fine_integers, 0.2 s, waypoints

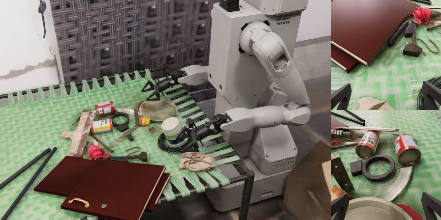R 437 -252 128, 93 -1 -38, -1 -100 2, 89. L 414 229 131, 89 -9 -45, -10 -100 2, 89. Camera 980 1557 1314, -28 -77 -56, -94 34 0
43678,-25240,12814,25913,38,17468,8940,41428,22948,13112,26175,-1133,16163,8887

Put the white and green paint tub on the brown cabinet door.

43678,-25240,12814,25913,38,17468,8940,36994,21043,15336,25963,-2911,13964,8887
